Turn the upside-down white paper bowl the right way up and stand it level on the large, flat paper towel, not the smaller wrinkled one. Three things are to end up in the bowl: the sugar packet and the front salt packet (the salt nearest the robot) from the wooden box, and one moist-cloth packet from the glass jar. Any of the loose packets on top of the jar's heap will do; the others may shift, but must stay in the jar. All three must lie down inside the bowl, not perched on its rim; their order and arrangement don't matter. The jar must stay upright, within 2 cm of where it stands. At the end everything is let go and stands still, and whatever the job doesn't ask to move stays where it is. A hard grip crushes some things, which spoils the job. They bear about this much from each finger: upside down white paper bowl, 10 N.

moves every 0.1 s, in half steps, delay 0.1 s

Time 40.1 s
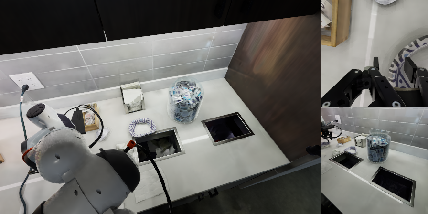C552 R382702345499599510537510408043e464592263

R467524513487504502500
R471516506489504503500
R473514502489502503500
R474512501492502502500
R476512502492502502500
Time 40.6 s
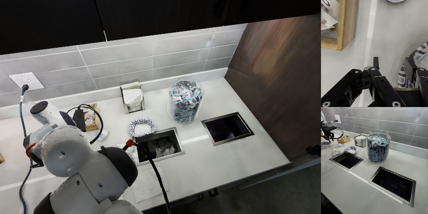C552 R380705348500600507537507407043e462597266

R476514502492502502500
R476516502490502501500
R478514498491502504500
R477508496491502504500
R479504492492504505500
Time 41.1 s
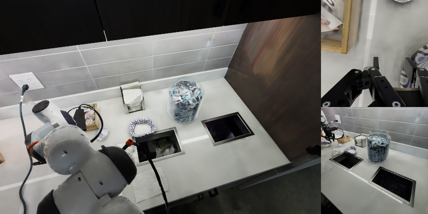C552 R380708350500600506537506407043e461600268

R478500489493504503500
R479498488493502503500
R479498488493502503500
R483498490495502501500
R487500495
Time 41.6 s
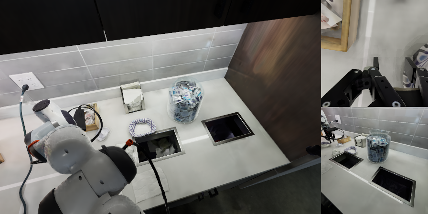C552 R378708349499600504536504407043e460602269

R492502498
hold
hold
R503500502
R505498503
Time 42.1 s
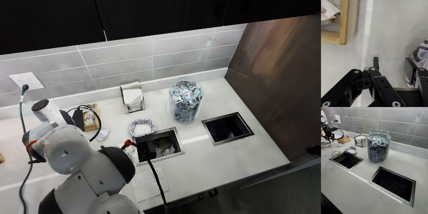C552 R377708349499600503536503407043e459603269

R504498500
R504498500
hold
hold
hold
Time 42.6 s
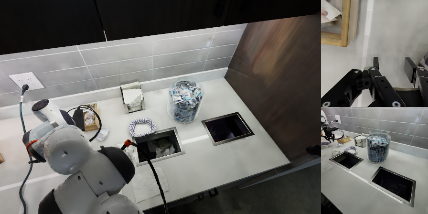C552 R377708349499600503536503407043e460602269

hold
R502472497
R502448497
R505438491498512503495
R507438485497526505495
R512452479497540505500
R518470474495548504500
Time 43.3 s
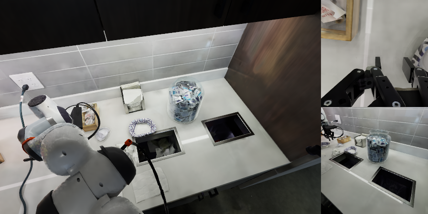C552 R376700349497600502528503404038e461599267

R522482467494554506500
R525486462494556506500
R525484462494558506495
R524482463496558507495
R523482465498558508500
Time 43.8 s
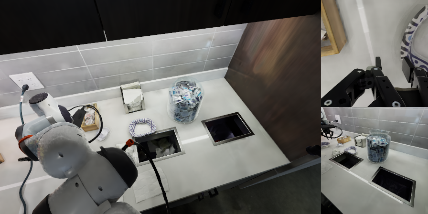C552 R378697345494600499497498400033e463595264

R523482465498558508500
R523484465498558508500
R524484463498558508500
R524484463498558508500
R526484464498558508500
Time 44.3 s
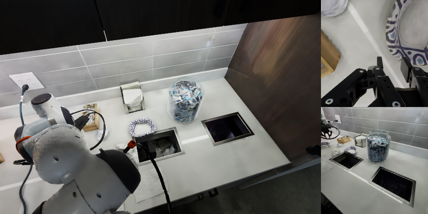C552 R380694341489599498464494407033e466589261

R527484463496558507494
R527484463496558507494
R527484463496558507495
R525484462498558508500
R527486463498558508500
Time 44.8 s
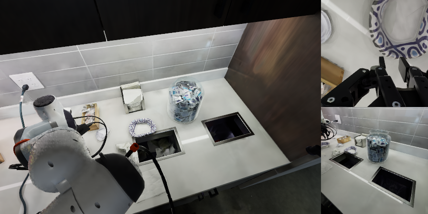C552 R382691337485599499435489425027e469583256

R529488459498558508500
R532492458496558507500
R535494458496558507500
R537496457496554514500
R539498458494552522500
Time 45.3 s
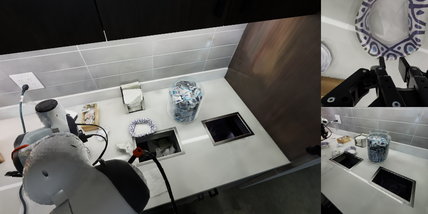C552 R384689332480598501415483451027e472578251

R545502457493550526500
R550504455494548529500
R554506453494548529500
R556506450494546529500
R557508448494544529500
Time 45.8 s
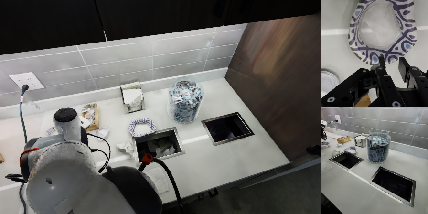C552 R389690328462593505409464479027e478573246

R560508450494542529500
R562508451497542528500
R564508455497542528500
R562508458497540524500
R558508462498534520500
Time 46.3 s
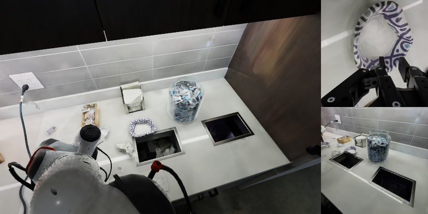C552 R395693321445583512417444507027e483570242

R553506469501528514500
R544502477502518508500
R542502481502516504500
R542502481501516503500
R543504479500516504500
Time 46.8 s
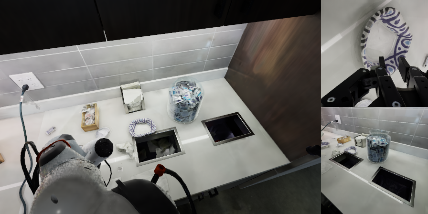C552 R398693318438577518426436520027e485568240

R544506477500516504500
R544508477500518504500
R540506480502512501500
R535504481502506497500
R533504485503502495500
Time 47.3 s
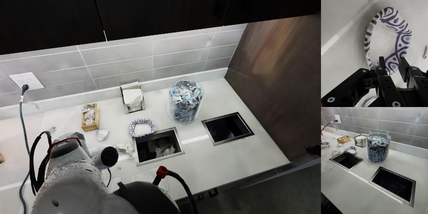C552 R400694317436573523432432527027e486568239

R530502485501502494500
R530504485501502494500
R530504485501502494500
R528502489501502494500
R520500491
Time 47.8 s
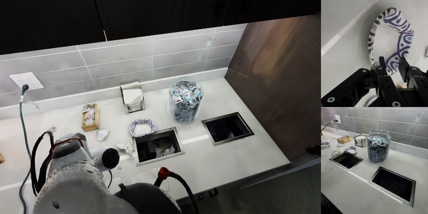C552 R403694316437574523431433527027e486567238

R509498496
hold
hold
R498504503
R498504503
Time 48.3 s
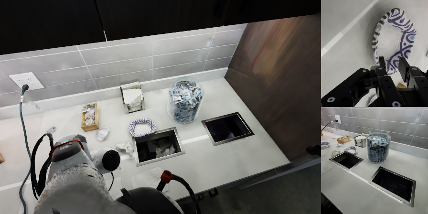C552 R404694315438575524430433527027e487567238

R498504503
R498504503
R498504503
R498504503
R498504503
R496504502
R496524502503500511500
R496544502507500520500
R497560505510498529500
R500568512514498532500
R504552512512498523500
R496540511510498518500
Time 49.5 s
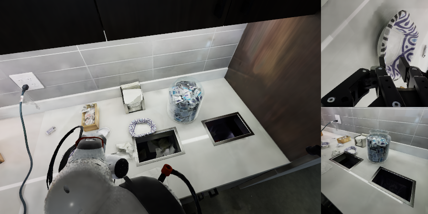C552 R404703315428564527441423524027e485569243

R482526510508498514500
R478510505507498511500
R474506508505500508500
R474504512505500508500
R472502516506500506500
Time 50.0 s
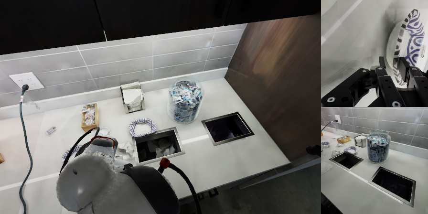C552 R403707315425559528445419522027e483572248

R476502513504500505500
R476504513
R474506512
R471506510504500505500
R469508512504500505500
